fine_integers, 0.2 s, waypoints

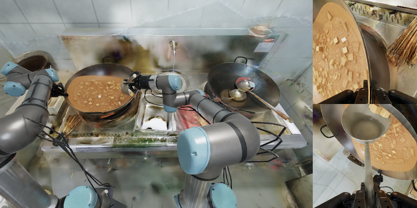R 561 151 394, 35 89 -30, -81 13 -57, 16. L 602 591 245, 21 -44 -88, -35 80 -48, 8. Camera -75 -14 965, 63 -1 -77, -2 -100 0
56081,15145,39387,-15058,11496,3752,1599,60171,59125,24543,-6001,28705,-7347,801

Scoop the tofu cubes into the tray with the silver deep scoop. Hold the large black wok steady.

56865,10834,43125,-13634,12037,5646,2,60174,59121,24554,-5996,28706,-7350,46
